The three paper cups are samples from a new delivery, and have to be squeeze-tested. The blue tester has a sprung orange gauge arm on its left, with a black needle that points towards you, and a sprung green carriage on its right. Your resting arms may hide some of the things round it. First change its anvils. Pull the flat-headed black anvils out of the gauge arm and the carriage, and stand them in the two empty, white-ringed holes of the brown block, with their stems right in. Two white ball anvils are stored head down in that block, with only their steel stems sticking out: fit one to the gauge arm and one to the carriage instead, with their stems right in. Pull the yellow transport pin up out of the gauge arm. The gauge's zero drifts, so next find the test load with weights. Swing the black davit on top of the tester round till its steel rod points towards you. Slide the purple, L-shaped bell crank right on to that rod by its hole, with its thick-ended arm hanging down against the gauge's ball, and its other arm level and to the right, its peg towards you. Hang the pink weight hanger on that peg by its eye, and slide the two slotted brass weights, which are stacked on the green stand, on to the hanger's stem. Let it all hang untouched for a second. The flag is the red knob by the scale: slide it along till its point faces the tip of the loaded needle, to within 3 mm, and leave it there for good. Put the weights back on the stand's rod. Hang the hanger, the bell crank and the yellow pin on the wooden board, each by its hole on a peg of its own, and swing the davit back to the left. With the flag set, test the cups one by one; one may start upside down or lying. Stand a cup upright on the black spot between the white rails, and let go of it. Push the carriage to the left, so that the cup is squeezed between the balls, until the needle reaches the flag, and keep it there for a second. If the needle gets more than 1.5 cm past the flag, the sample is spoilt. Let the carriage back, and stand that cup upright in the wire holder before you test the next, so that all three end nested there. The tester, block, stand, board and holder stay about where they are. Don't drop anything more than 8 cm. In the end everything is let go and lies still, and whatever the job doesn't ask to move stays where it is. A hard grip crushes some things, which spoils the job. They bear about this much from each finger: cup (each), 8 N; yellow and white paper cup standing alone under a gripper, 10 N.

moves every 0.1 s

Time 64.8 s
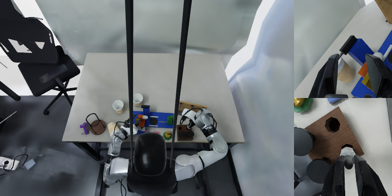C559 R560744349476597507548506588010e578695304 L486729358565503576555567450035e448740279

R501487501 L532505491502511498500
R501493501 L533505490503511497500
R501497501 L537505489503512497500
R501497501 L544506487504515496500
R501497502 L533504489503511498500
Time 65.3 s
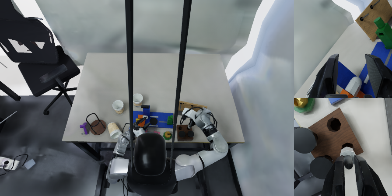C559 R560742349477597506548506587010e578694304 L500731354577497564548568445035e451742282

R487493503503500504491 L519503493501507499500
R471490504504500508491 L508501496
R463489504504500511491 L505500498
R461490503504499515491 L504499497
R463489503505499518491 L504499497
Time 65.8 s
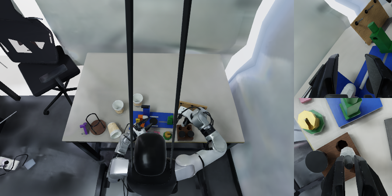C559 R549739350465593511547507588010e577696305 L503732353579497561547568444035e451742282

R463490503505498521491 L504499497
R464489503506498522491 L503499498
R466488504506497523491 L502499499
R466487504507497523491 L501499499
R466486504507497523491
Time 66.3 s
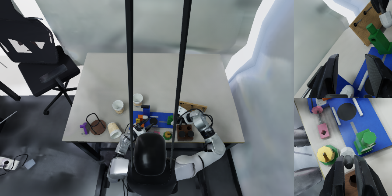C559 R535736352438577517542514590010e577702304 L504732352579497561546568443035e452742282

R467486504507498523491e499513497
R464485504507498523491e497515499
R464485503506498522491
R473489502504499516491
R479490502503499510491
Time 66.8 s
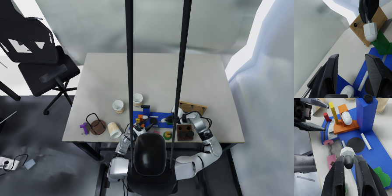C559 R523732354420556521537517591010e575709304 L504732352580497561546568443035e452742282

R480491501502499507491
R480492500502499507491
R483492499502499506491
R485493499502499505491
R487494499501499505491
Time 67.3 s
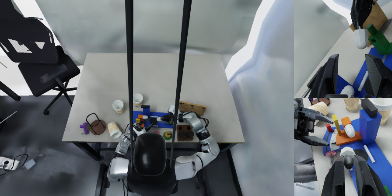C559 R517731354417550523535517592010e573711305 L504732352580496561546568443035e452742282

R488494499501499505491
R488493499501499504491
R488493499501498504491
R489494498501498504491
R493496498500499503491
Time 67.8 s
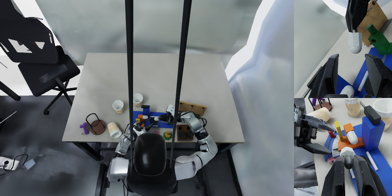C559 R514729355415547523534517592010e572713306 L504732352580497561546568443035e452742282

R495497498
R496497498
R496497498
R496497498
R496497498
R497497498
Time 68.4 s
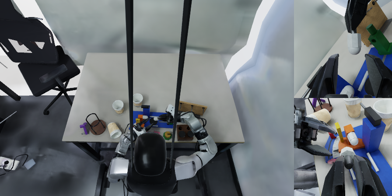C559 R513729355414546523534518592010e572713307 L504732352580497561546568443035e452742282

R498497499
R499498500
hold
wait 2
L508500504499499499500
L514500508
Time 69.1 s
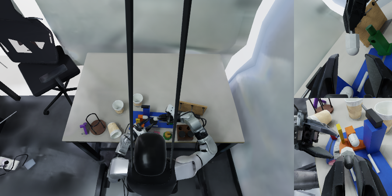C559 R512729355414546522534518592010e572713307 L505731353579496561547567443035e452742283

L517501511498499499500
L511503508
L509504507
L508503507
L508502508
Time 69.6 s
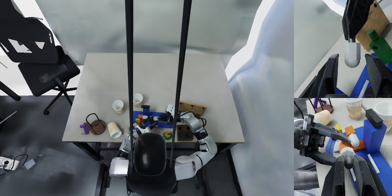C559 R512729355414546522534518592010e572713307 L510731355579496561548566442035e456743286

L507502507
L505502506
L505502506
L505502506
L503501504
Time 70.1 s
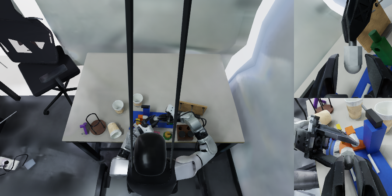C559 R512729355414546522534518592010e572713307 L512732357579496561548566442035e457743288

L501501501
L500501501500499501474
L500501501501499500474
L500501500501500501485
L501501500500500501488
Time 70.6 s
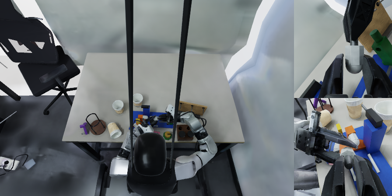C559 R512729355414546522534518592010e572713307 L512732358579496562549565442022e457743288

L501501500500500501488
L501501500500500501488
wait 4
R500500500500500500519
R500500500500500500519
R509496497500500500514
R518492495 L499497501
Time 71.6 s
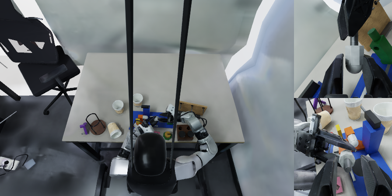C559 R514728355414546523534517592027e573712306 L512732357579498561547566442022e458743288

R524489493 L499497501
R524488492 L499498500
R528493494502506502500 L500504503500499506490
R533499496506512504500 L502511506500498514490
R535501498509515505500 L503517508499498522490
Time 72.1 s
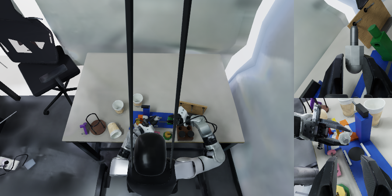C559 R527727351415543531542517589027e578710295 L513734359578504563543570443022e458743290

R535496501512516505500 L504519508499497524490
R535495503513517505500 L503519509499497524490
R536495503513517505500 L502520509499497524490
R537496503513517505500 L502519509499497524490
R536498502512516504500 L501518508499497523490
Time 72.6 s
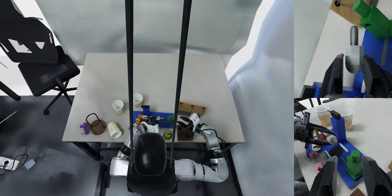C559 R542727351424528558562509578027e579714279 L515742362570530565518580443022e458742295

R526499502508511502500 L500513506499498516490
R523500501506510501500 L500511505500498513490
R521503500504509500500 L500511505500498512490
R521505499503509501500 L500510506500498512490
R517504499503507500500 L500509505499498511490
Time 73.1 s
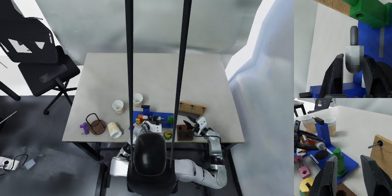C559 R551726352432519571573503568027e577718273 L515746364563542566505582443022e460741298

R513505498502506500500 L499507504499499509490
R508505498500503499500 L501506503500499507490
R505505498 L504504503500499506490
R503506498 L505504504500498506490
R502505498 L506504504500498506490
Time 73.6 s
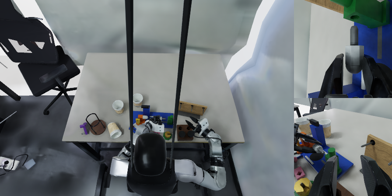C559 R553726352435517574575502566027e577719272 L518747364559547566499582442022e462741300

R501505498 L504505503501499506490
R501505498 L502503503501499504490
R501505498 L500501503
R500504498 L499500503
R500502499 L499500502
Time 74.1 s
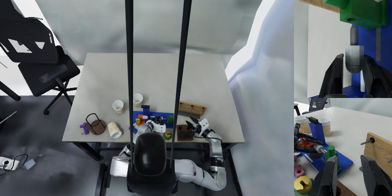C559 R554727352436518574576502565027e577718271 L519749365557549566496582442022e464740301

L499499502
L499499502
L499500502
hold
hold
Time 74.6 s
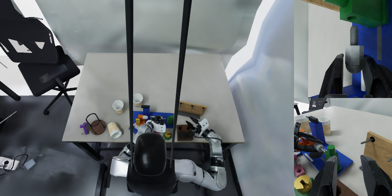C559 R554727352436519574576502565027e577718271 L518749365556549567496582443022e464740301

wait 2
L502498500500501499490
L505497500500502498490
L504498500
L502499500
hold
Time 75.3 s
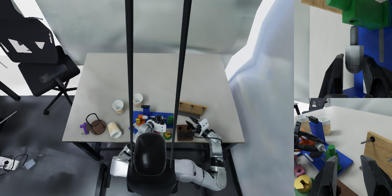C559 R554727351435519574576502565027e577718271 L519748365557548566495582444022e464740302

hold
L502500499
L504500499
L505500499
L506501500
L507501500
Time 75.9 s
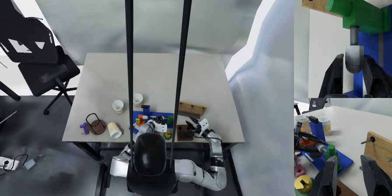C559 R554727351435519574576502565027e577718271 L521748365558548566496582443022e465740302

L507501500
L509500499
L509499499
L508499499
L507499499
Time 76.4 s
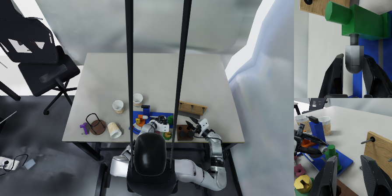C559 R554727351435519574576502565027e577718271 L524748365557549566496582442022e467740303

L508499499
L507499499
L508499499
L508499499
L507499499
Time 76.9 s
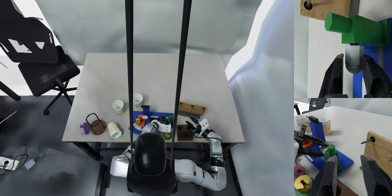C559 R554727351435519574576502565027e577718271 L526748365557549566496582442022e469739303

L504499499
L502499499
L502499499
L502499499
L502499499
L502499499
hold
L502499499
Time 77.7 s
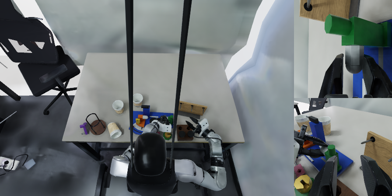C559 R554727351435519574576502565027e577718271 L527748365557549566496582443022e470739303

L501499499500501500515
L501499500500501500515
L501499500500500500511
L498501501
L498502501
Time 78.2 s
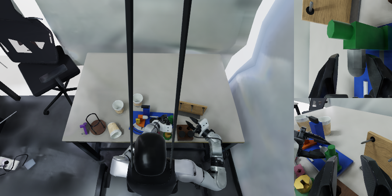C559 R554727351435519574576502565027e577718271 L528747364558548566496582443035e470739303

L497502500
L498502500
L493497494
L488493489
R486496496500494499500 L487489486
R471492493501488498500 L489488486
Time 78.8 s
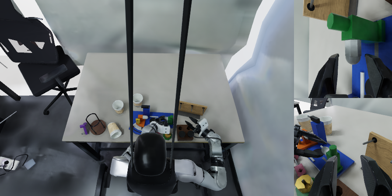C559 R551726351433520572573501568027e577718272 L524746361557549566496582443035e467740301

R466491492501486498500 L491490489
R465493493501486499500 L482487498501497497500
R466496494500487498500 L473483506501495495500
R464498494500486498500 L465479511501494493500
R475500495500490499500 L476484507500496494500
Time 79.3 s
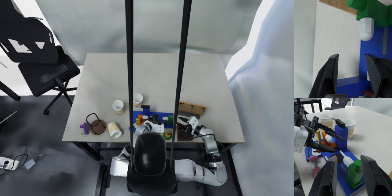C559 R536723349420521556557497582027e578717277 L514739362556545570503583444035e462741300

R477501496500491498505 L475486505500496494500
R475501496501490496505 L470486504500495493500
R469500495502487495500 L462483505501493492500
R478502496501491497500 L473487504501495494500
R479503495501491497500 L473488502501495493500
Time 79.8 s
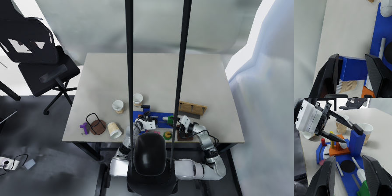C559 R526723347413524544543493590031e578717283 L502733365554539574515583446035e457741298

R476503495501490496500 L467489501501494493500
R471501494502488495500 L460487501501493492500
R479503495501491496500 L471488501501495494500
R481503494501491496500 L471490499501495493500
R478502494502490495500 L466492497501494493500
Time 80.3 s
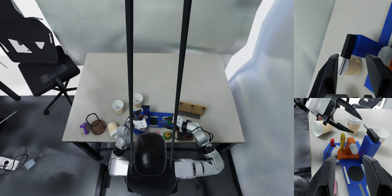C559 R516723346410529531529487595031e577716290 L489729365551534579528581448035e452741294

R473501493503488494500 L458491497502493492500
R481503494501492496500 L470491498502495494500
R483504494501492496500 L470492496502495493500
R481503493503490495500 L466493493502494493500
R476502493504488494500 L458494491502492492500
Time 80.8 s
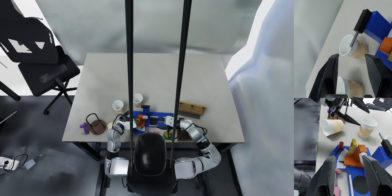C559 R507723343408535518512481597031e575716298 L474726363547527584541578452035e448740287

R483503494502492495500 L469493494502494494500
R485504494502492495505 L469495493502495494500
R483504494503491494505 L465498490501494493500
R479503493505489493500 L458500487501493492500
R486504495503492495500 L469499491501495494500
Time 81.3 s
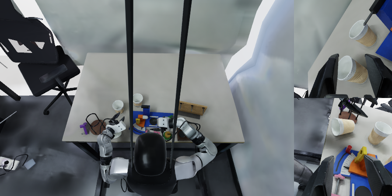C559 R499724340410543507496475597035e572715306 L459725360541521589553574458035e446740280

R487505495503492494500 L470501488502495494500
R486504495504491494500 L467504484501494494500
R483503495506490493500 L461505480501492492500
R488504497503493494500 L471502486501495494500
R486505496505491492500 L484500492501497497500
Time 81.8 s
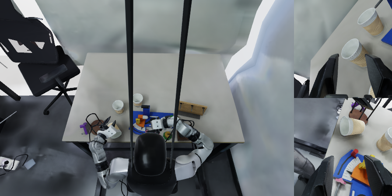C559 R494725338414551498481471594035e568713312 L447726355536516592562569463035e446739274

R483507495507488490500 L493500497
R481509494510486488500 L496501498
R482511495510486487500 L497501498
R484512496510486486500 L497502498
R486512497511486485500 L497502498
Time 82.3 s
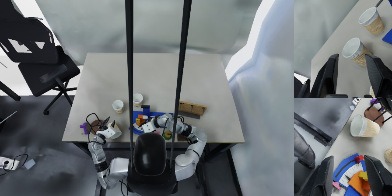C559 R486729335427567489455465582035e560708320 L446726354536516592562569464035e446739273

R488512499512487485505 L498501499
R489512500512487486505
R491512502513488486500
R492511504513488486500
R494511506514488486500
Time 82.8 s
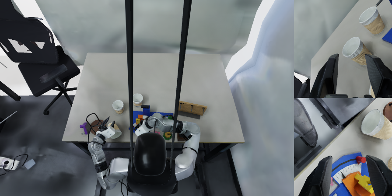C559 R483734334446583489432464564040e551702326 L446726354535516592562569464035e446739273

R494511507514489486500
R496510509515489485500
R496509511516489485500
R497509513516490486500
R498508514517490486500
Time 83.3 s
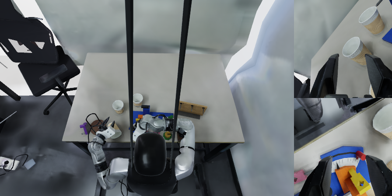C559 R482739337467594499415471544040e543696329 L446726354535516592562569464035e445739273

R499507516517491486500
R499506518517491486500
R499505519518492487500
R499504521518492487500
R500503522519492487500
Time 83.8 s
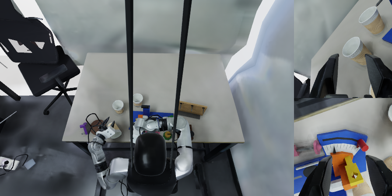C559 R482742343486597518405482525040e535692330 L446726354535516592562569464035e445739273

R500502524519492486500
R500502524518493487500
R499501523517494489500
R500500520514496491500
R499499518512496493500
